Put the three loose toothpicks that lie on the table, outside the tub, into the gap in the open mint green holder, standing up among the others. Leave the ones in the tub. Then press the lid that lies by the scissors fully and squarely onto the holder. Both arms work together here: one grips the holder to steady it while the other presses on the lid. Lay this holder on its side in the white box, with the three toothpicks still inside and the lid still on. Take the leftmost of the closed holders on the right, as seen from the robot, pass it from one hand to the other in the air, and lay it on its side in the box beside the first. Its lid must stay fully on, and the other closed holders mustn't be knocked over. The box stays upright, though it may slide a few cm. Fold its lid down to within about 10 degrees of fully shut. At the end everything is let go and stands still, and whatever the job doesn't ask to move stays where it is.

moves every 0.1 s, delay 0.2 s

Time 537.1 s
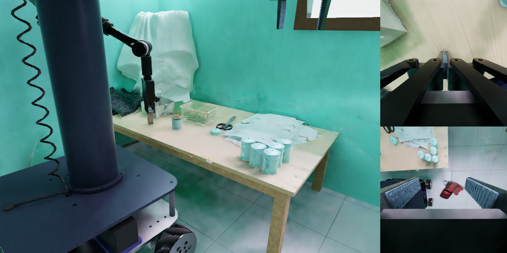C520 R567501412500600504574502433085 L451609546501600502547501412000

L481501487500476500500
L481500487500479500500
L479501486500487501500
L480501487500493501500
L485501490500497500500
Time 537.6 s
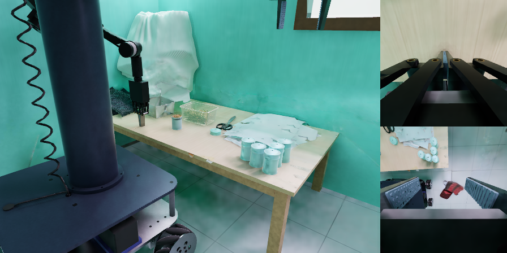C520 R567501412500600504574502433085 L442609539501600502578500437000

L489500493
L494496496500500500514
L497493498501500499512
L497494499506500496516
L495497499509500494507
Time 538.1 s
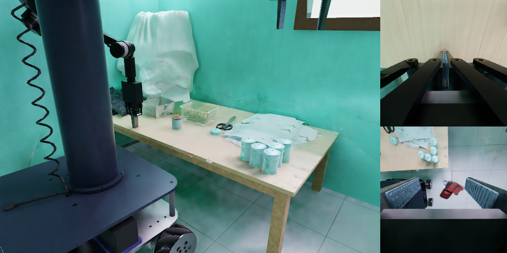C520 R567501412500600504574502433085 L437607535501600502580500440008

L492498495513502490510
L492498493516502487509
L492498491516502487511
L492497492517502487508
L492497491517503487505
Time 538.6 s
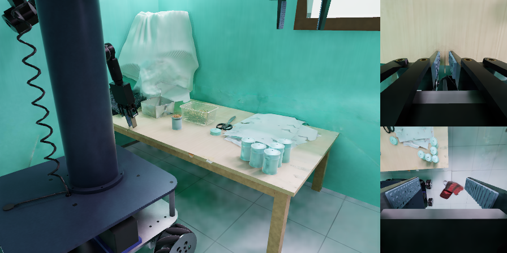C520 R567501412500600504574502433085 L434606533519594526580501440021

L492497490517503487500
L493497490516502488500
L494497488514502489500
L495498490510502492500
L497498492507502494500
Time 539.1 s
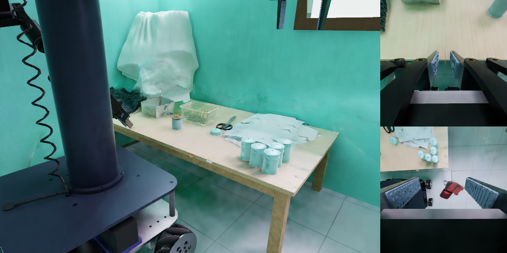C520 R567501412500600504574502433085 L430604528540576551578501437024

L499499496503501497500
hold
hold
hold
L500503500500498500488
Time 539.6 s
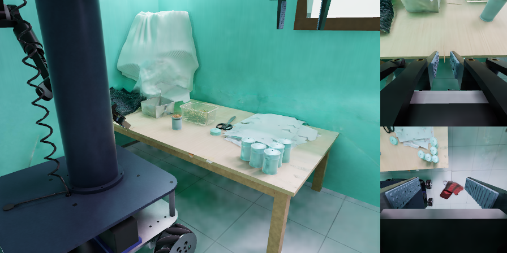C520 R567501412500600504574502433085 L429604526545570555577501436024

L500506499500496500488
L501508499500497500491
L500508499500498500500
L500508499
L501507499
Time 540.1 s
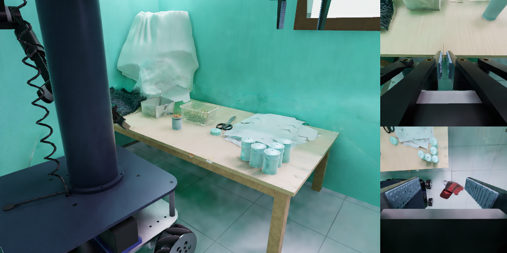C520 R567501412500600504574502433085 L430606526543570557579501439009

L500503500
hold
L500500500500500500490
L500500500500499500490
L500500500500499500494
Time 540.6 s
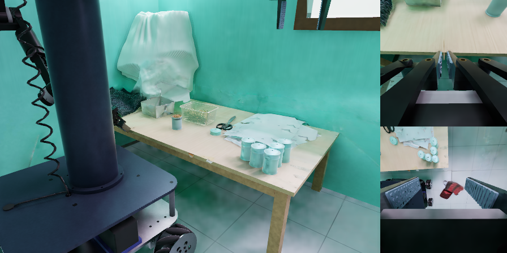C520 R567501412500600504574502433085 L430608526542570557580501440008

hold
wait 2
L501493500500501500500
L501485501
L507483501506509507500
L513484501511517513500
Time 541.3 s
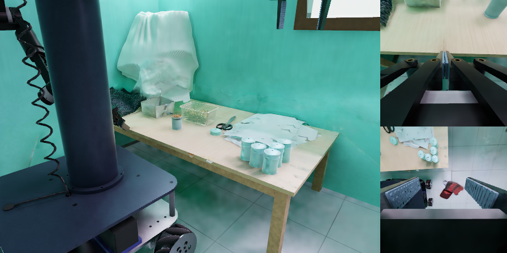C520 R567501412500600504574502433085 L430605525543570557580500439000

L522484502515526518500
L529484503519533523500
L531484503521535525500
L532483502521536525500
L532483502522536524500
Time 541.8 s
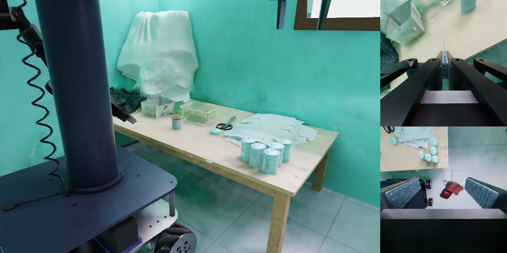C520 R567501412500600504574502433085 L439598527545569556538542418000

L531483502522535524500
L531483501523535524500
L531482501523536524500
L530482502523535524500
L530482502523535524500
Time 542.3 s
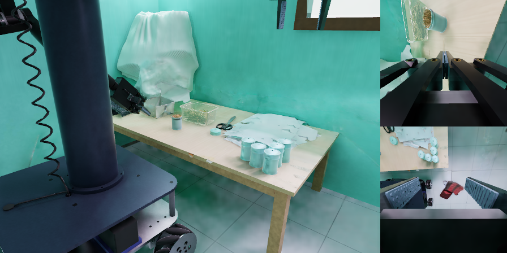C520 R567501412500600504574502433085 L457589528549569553449572453000

L530482501523536524500
L530482502524536523500
L529484502524535522500
L528485502524534522500
L524490502521531520500
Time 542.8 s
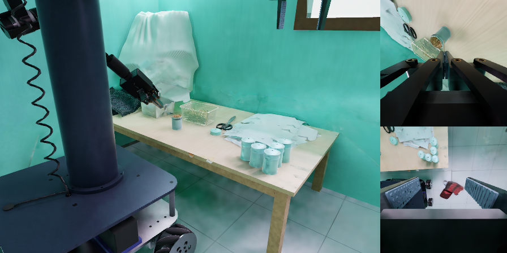C520 R567501412500600504574502433085 L472579529552569550415541532000

L522493501518528518500
L515497501513519513500
L510499501508512507500
L505500500503506504500
hold
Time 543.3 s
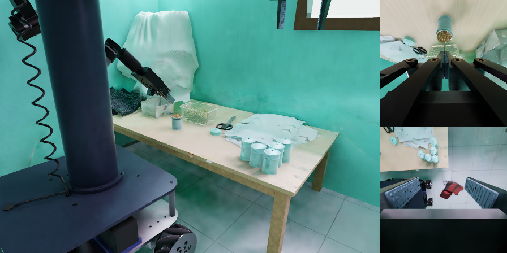C520 R567501412500600504574502433085 L482576530553570548432501574000

hold
hold
hold
L500504500
L499509501
L499511501
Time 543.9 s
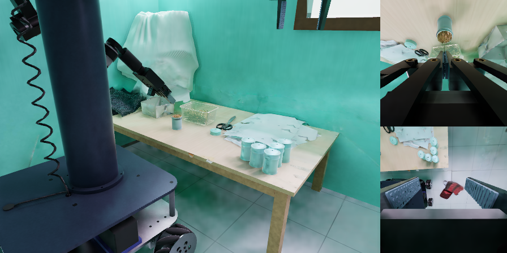C520 R567501412500600504574502433085 L482577531553571547433500574000

L500512500
L500514499
L500515499
L500517499
L500518500
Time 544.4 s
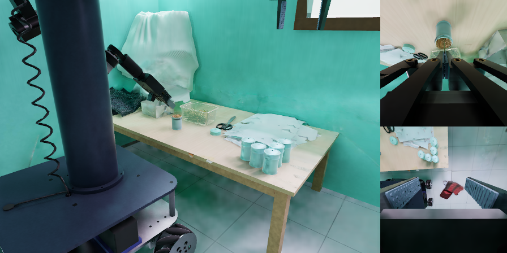C520 R567501412500600504574502433085 L482584531552571547433500574000

L500516500
L500513499
L500507499500500500514
L500502500500500500510
L501500500500500500509
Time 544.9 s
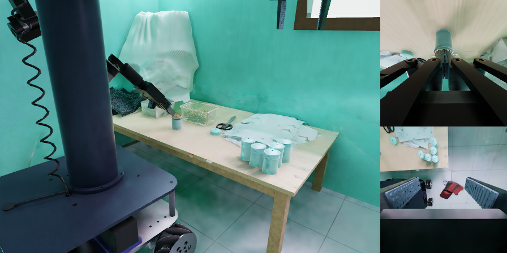C520 R567501412500600504574502433085 L482591531552571547433500574001

hold
hold
hold
L497492497
L495484495
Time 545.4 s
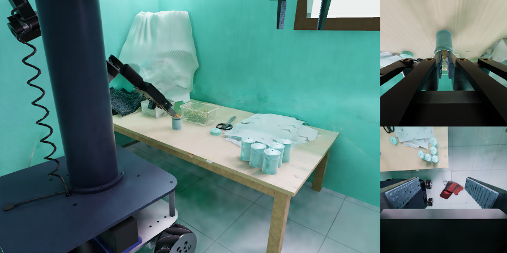C520 R567501412500600504574502433085 L482591531552571547433500574009

L495484498497495497500
L494487501493490495500
L496495508485479491506
L497503515479468487506
L498506518477463484510
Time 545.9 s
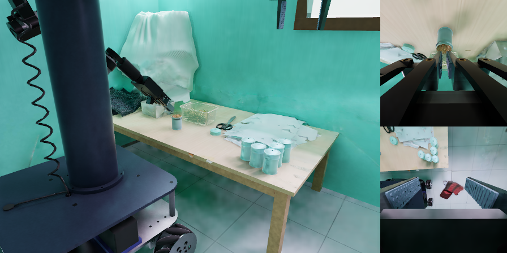C520 R567501412500600504574502433085 L480584530551572547422516561009

L498507519476461483508
L498507519476459483510
L498507519476459483507
L499507518477459483510
L499507518478458484507
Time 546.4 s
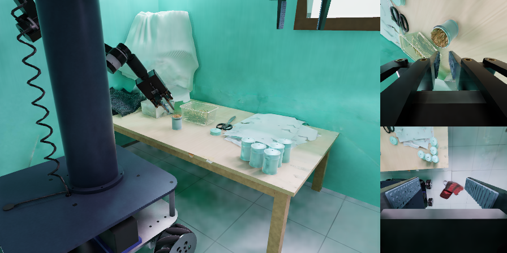C520 R567501412500600504574502433085 L479588539540579546419554478021

L498506518479457484510
L498506518480456484507
L498506517481456485509
L498506516482455485506
L499506516483455486505
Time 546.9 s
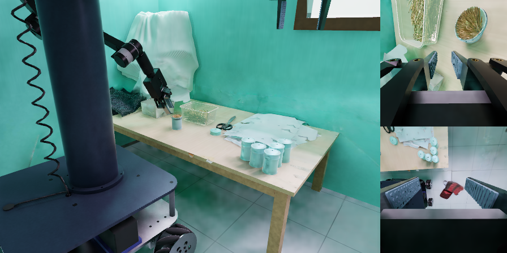C520 R567501412500600504574502433085 L477592549529586543486548413031

L499505516483455486500
L499504515484454486500
L499505515485453487500
L500505515485453488500
L501504514485453488500
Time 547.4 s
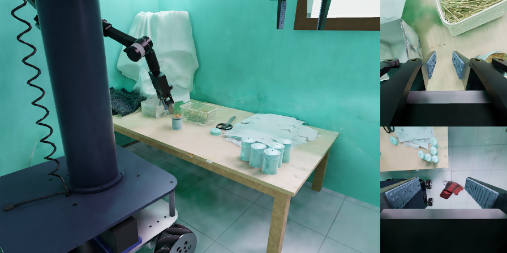C520 R567501412500600504574502433085 L476595558519591536571513431034

L503503514486453488500
L504502514487453488500
L507502512487454488500
L508502511487454488500
L509501509488460489500
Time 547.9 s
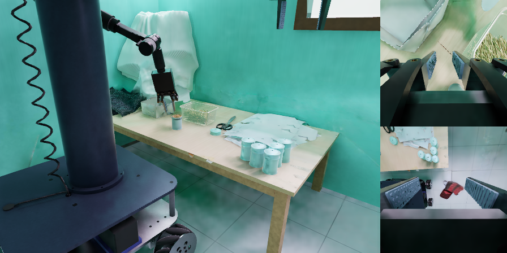C520 R567501412500600504574502433085 L477597565514595526599484505034

L509501507490466491500
L507501505493476494500
L505500502495484496500
L502500501497492498500
hold
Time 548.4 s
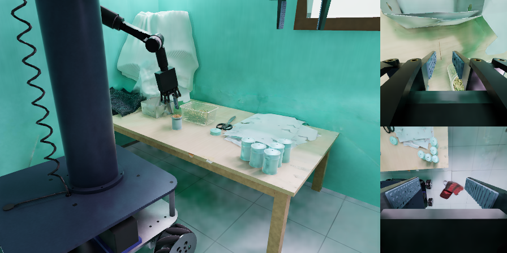C520 R567501412500600504574502433085 L480598569517597518570476567034

hold
hold
L501506501500500500476
L502511503500500500476
L503514503500500500473
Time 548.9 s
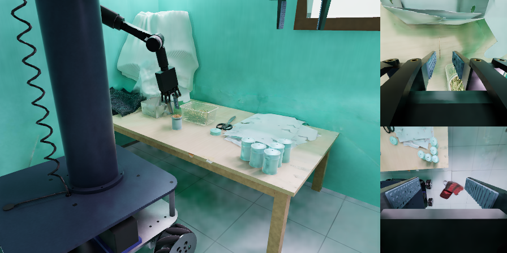C520 R567501412500600504574502433085 L481598570517597518569475568028

L503516502500500500492
L502514501
L502512500
L501510500
L501507498
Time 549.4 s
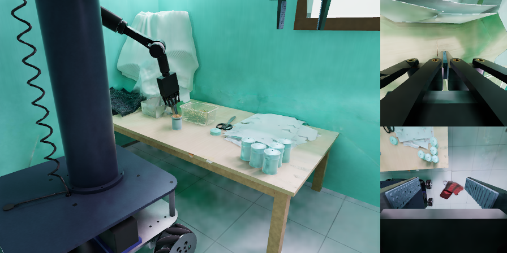C520 R567501412500600504574502433085 L482605572517597518569475568000

L500505499
L500503499
hold
hold
hold
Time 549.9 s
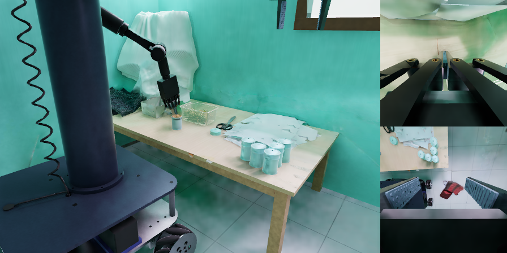C520 R567501412500600504574502433085 L482608571517597518569475568000

hold
L500501500
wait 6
L500501500
hold
hold
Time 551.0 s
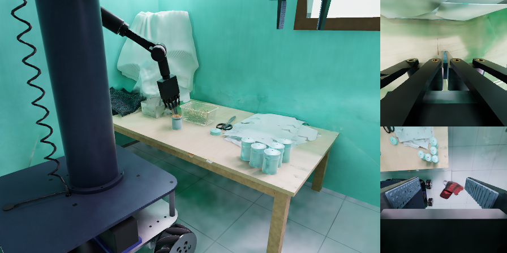C520 R567501412500600504574502433085 L482608571517597518569475568000

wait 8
L500501500
hold
hold
hold
hold
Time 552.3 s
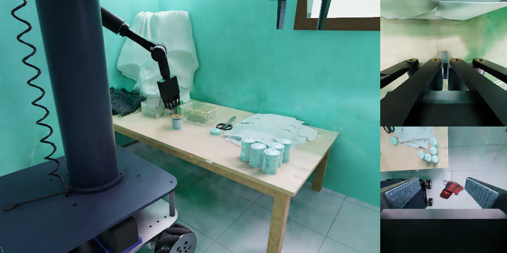C520 R567501412500600504574502433085 L482608571517597518570476567000

hold
L499500499
L498499497499499501500
L495500496498499502500
L494501493498500502500
L493500493498500503500
L491500493497500503500
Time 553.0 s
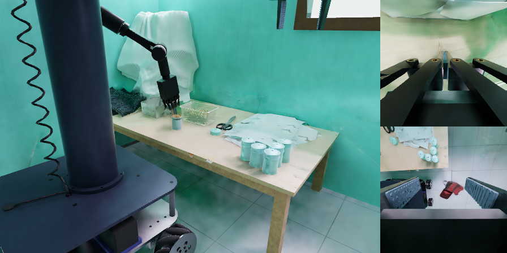C520 R567501412500600504574502433085 L481608570515598516569478569000

L491500492497500503500
L491501492497500503500
L492500492497500503500
L492500492497500503500
L491501492497500503500
